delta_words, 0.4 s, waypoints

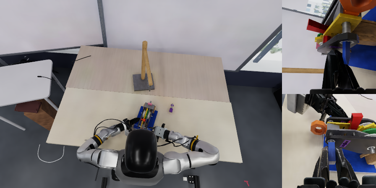R 75 957 292, -80 46 39, 30 -26 92, 10. L 6 956 356, 87 8 48, 1 98 -18, 0. Camera 1041, 2 87 49, 100 -2 0

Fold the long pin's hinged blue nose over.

R left 5 away 2 tipaway 0 close 10 L up 1 away 1 tipaway 0
